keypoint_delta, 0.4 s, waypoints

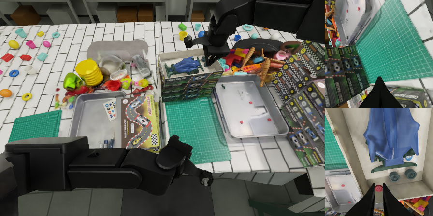R 171 389 416, -1 100 3, -2 -3 100, 12. L 71 468 121, 47 69 55, -31 71 -63, 0. Base. Camera 580, -1 87 49, 100 1 0

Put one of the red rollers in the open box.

R504522501500501506500501493 L501500500499501499499501499 B500500500
